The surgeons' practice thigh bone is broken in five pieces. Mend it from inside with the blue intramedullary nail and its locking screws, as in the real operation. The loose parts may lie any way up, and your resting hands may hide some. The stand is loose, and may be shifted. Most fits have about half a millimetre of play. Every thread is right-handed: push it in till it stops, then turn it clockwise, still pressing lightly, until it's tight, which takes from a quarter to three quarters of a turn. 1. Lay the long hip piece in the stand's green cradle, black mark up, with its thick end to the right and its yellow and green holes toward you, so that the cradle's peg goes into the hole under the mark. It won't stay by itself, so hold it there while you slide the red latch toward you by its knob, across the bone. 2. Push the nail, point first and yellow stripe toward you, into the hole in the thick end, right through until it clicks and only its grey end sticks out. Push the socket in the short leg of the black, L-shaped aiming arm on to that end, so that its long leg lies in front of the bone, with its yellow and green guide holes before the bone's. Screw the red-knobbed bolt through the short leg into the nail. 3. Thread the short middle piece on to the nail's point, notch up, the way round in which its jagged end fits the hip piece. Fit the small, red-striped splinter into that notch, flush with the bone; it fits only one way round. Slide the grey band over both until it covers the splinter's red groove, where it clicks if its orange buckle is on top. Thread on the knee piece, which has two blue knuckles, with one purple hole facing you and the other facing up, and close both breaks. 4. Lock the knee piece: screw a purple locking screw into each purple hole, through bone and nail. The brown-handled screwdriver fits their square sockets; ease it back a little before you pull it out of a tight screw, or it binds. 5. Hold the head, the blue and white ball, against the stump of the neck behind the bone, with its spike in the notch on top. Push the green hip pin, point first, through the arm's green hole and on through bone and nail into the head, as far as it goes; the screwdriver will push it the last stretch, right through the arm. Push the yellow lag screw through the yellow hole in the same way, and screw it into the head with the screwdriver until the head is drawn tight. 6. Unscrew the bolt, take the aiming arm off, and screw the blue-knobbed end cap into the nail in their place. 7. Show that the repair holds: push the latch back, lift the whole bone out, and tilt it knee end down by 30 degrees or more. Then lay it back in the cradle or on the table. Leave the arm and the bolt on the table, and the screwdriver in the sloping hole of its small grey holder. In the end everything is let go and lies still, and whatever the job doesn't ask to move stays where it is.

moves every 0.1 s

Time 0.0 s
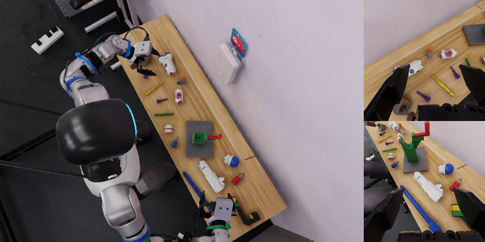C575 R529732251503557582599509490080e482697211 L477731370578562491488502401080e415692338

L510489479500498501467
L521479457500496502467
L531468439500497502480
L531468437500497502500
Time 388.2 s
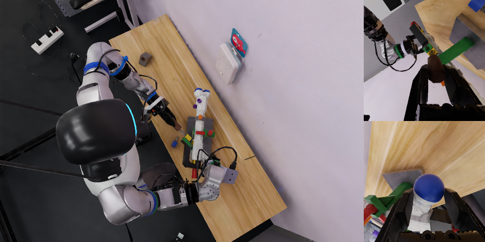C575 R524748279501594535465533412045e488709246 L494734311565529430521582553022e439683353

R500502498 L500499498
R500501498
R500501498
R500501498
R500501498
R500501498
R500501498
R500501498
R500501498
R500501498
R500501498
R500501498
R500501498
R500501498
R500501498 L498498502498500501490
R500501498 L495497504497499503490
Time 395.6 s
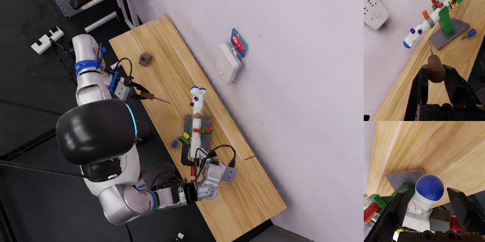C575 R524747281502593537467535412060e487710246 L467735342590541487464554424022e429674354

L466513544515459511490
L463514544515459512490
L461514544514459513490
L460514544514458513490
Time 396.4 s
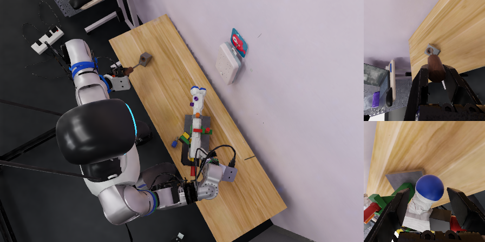C575 R524747281502593537467535412060e487710246 L446743369553549569515575435022e424676351

L499509511501497502490
L499507506
L498505502
L498503500
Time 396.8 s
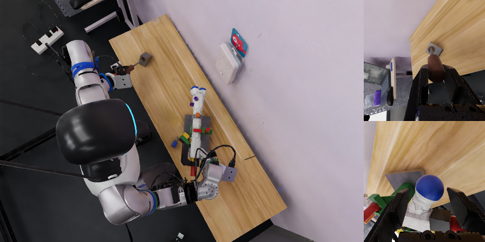C575 R524747281502593537467535412060e487710246 L446744372551549571515576437022e424677351

L498503499
L498502498
L498502498
L498502498
L498501499
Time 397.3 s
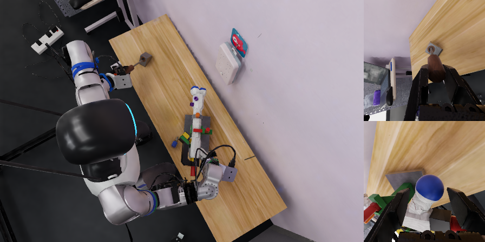C575 R524747281502593537467535412060e487710246 L446745372551549571515576436022e424678351

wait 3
L499501501
L499502503
L499503503
L499504503
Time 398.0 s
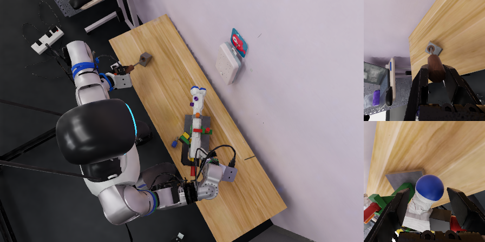C575 R524747281502593537467535412060e487710246 L446745373551550570515576436022e424678351

L499503502
L499501501
L501503503
L503506506
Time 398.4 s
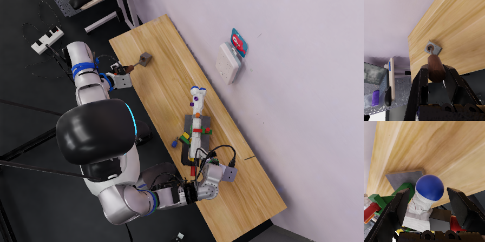C575 R524747281502593537467535412060e487710246 L446746373551550570514575436022e424679351

L505507510
L507506511
L506506511
L506506511
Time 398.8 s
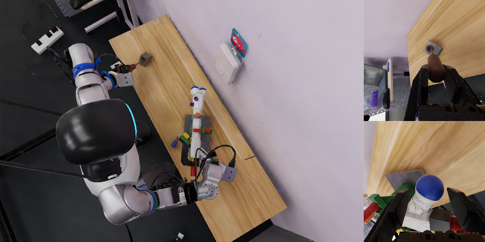C575 R524747281502593537467535412060e487710246 L447749376550551570514575436022e425681350

L504503508
L503501504
hold
hold
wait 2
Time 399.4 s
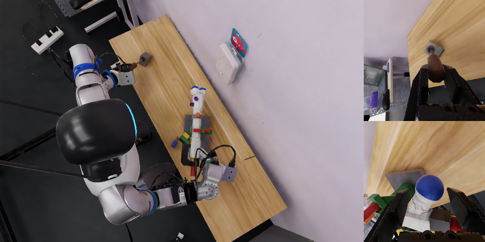C575 R524747281502593537467535412060e487710246 L448750377550550570514575436022e425682350

L504503505
L506506509
L508508512
L508508513
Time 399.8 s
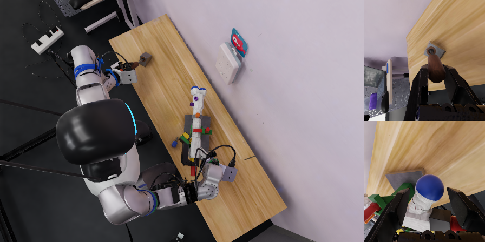C575 R524747281502593537467535412060e487710246 L450752380550550570514576436022e426683350

L506505509
L503502505
L502501502
L501501501
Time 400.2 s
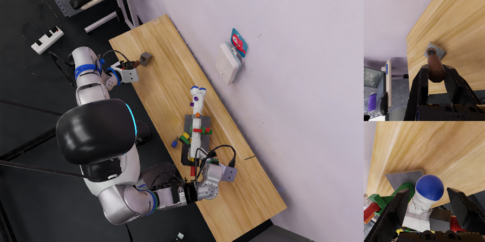C575 R524747281502593537467535412060e487710246 L451753382550550570514575436022e426684350

hold
hold
hold
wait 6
L501500501500499500516
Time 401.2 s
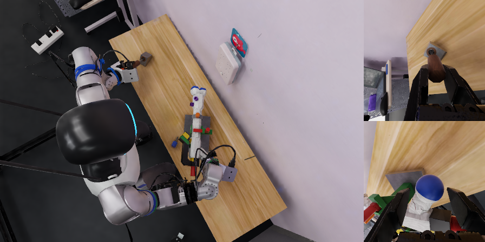C575 R524747281502593537467535412060e487710246 L451753382550550570514575436023e426684350

L501500501500499500516
L501500500500500500513
hold
hold
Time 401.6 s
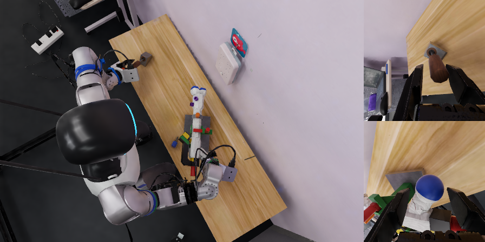C575 R524747281502593537467535412060e487710246 L451753382550550571515576436036e426684350

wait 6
R514492493499504490500 L493492489
R529483486498508480500 L485483477
R527478484500501471500 L499480459492506503520
R517478486502492468500 L517483448485512506520
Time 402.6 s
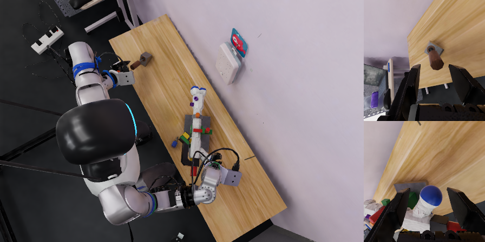C575 R531742277524589537474543414060e484711243 L449747375551553568512574433050e426678351

R501479494505479467500 L534486441479516509510
R492479502507472467500 L540491435475518510500
R485480507508467467500 L542493431473518512500
R482482507508466468500 L540493432473518512500
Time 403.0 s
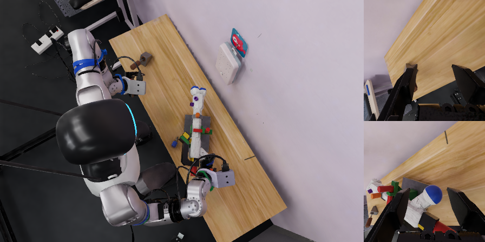C575 R528735277541571558522554419060e478712233 L465742354556573539489553416056e430667354

R483484504506466468500 L540490434474518513500
R483483505507466467500 L540489434474518512500
R483481508509466467500 L540488434474518512500
R483481509510466466500 L539488435474518513500
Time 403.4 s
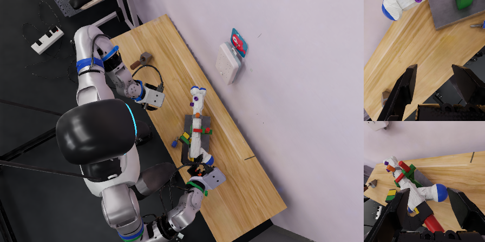C575 R522730278535550579569543443060e473707217 L481738333551586502465523409056e438667356

R484480508510466466500 L539486435474519513500e535524502
R485482505509467465500 L538486437475518513500e542528498
R484484503508467466500 L542483443477517511500
R483485501508467466500 L545480443476517510500
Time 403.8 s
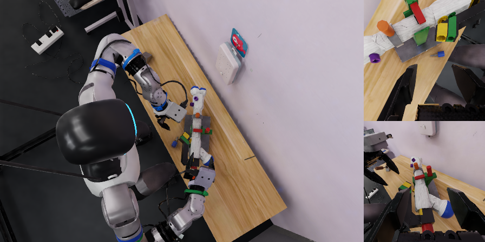C575 R517723282514528595597515482060e473703212 L495734310534587465443489418056e452675355

R489492499504479477500 L528487467485510507500
R495498497501491488500 L514492488494503503500
R499502496499498496500 L506494498
R501502496 L506492496
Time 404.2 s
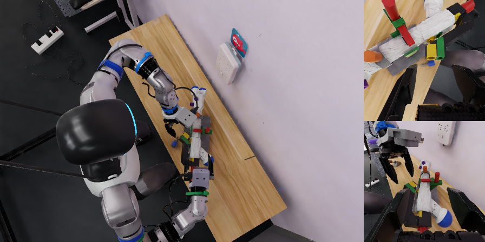C575 R515721282504523597600501496060e474703213 L498734305526586457441479422056e460678352

R502502496 L507492496498501497500
R502502497 L507492496498501497500
R502501497 L506493497499501498500
R502501498 L504495498
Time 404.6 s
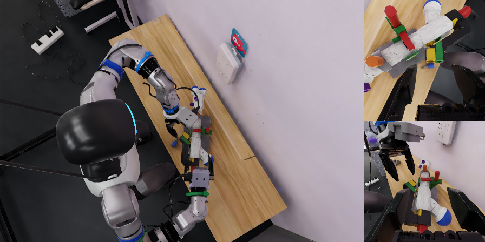C575 R515722281504524597600500496060e474703213 L500732304527585455440479423056e460677352

R501500498 L501498499
hold
hold
hold
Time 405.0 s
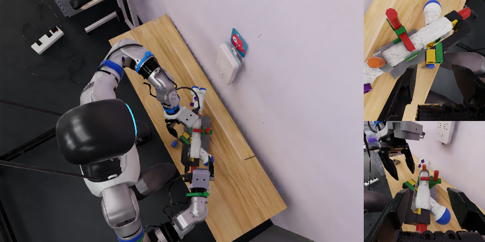C575 R515722281504524597600500495060e474703213 L500732304528585455440479423056e460678352

hold
L502509495500500499500
L504517489501500499500
L505520490
L505518497503499499500
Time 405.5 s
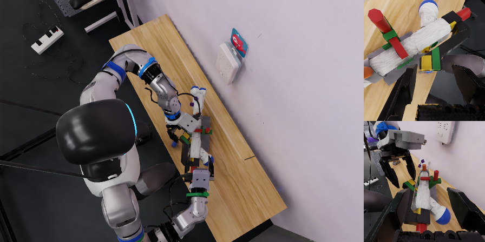C575 R515722281504524597600500495060e474703213 L501736300528585454439479424056e463681350

L504515499
L504514498
L502509500
L501505501
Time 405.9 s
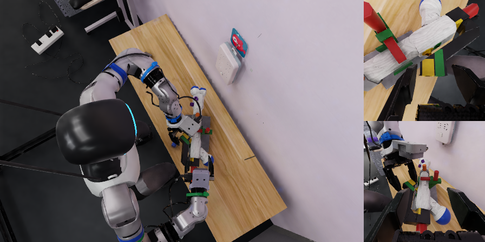C575 R515722281504524597600500496060e474703213 L502740299528585455439480423056e464684348

L501503502501499499460
L501502502501499499460
L500502502501500500460
L499501500500500500466
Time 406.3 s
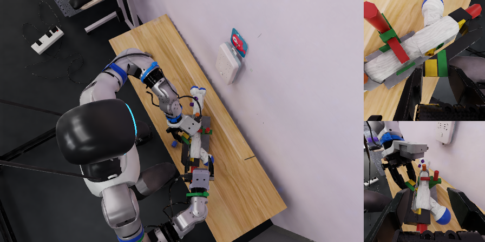C575 R515722281504524597600500496060e474703213 L502740299529585456440481423036e464684348

L498501500500500500465
L499501500500500500465
hold
hold
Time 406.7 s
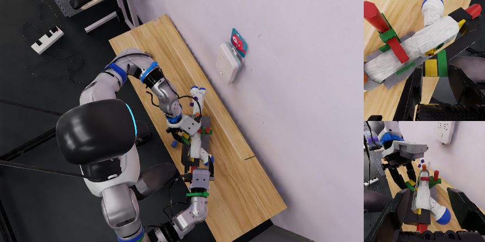C575 R515722281504524597600500496060e474702212 L502740299529585456440481423036e463684348

hold
hold
R499496489499500514482
R497491478499500527482
R496498471499500536490
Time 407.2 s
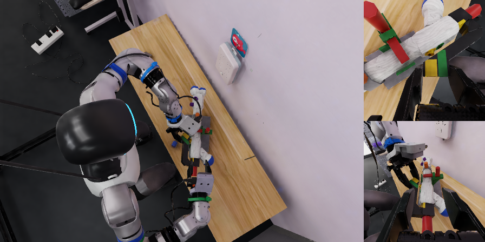C575 R514721276499527596598518496044e475700210 L502740299529585456440481423036e463684348

R496507471500501538500
R497526471500501537500
R499538471499501536500
R498549474499501533500
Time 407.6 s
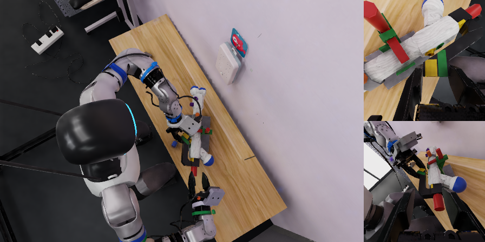C575 R513729267488524596582557496043e478698210 L502740299529585456440481423036e463684348

R495555475499500531500
R494541482498500520500
R494524487496500510500
R495508495497499503500
